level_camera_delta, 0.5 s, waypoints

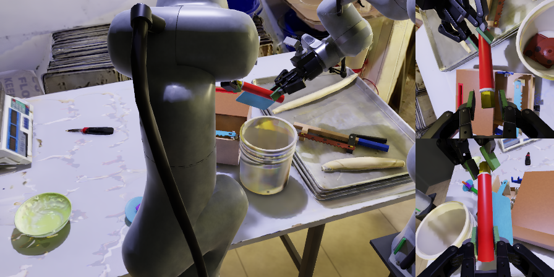R 195 747 1108, -81 47 -36, -25 28 93, 27. L 84 696 1094, 40 86 31, -12 39 -91, 42. Camera 966, -1 64 77, 100 1 0

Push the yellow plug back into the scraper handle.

R514497506494507484474 L466444473496497499499
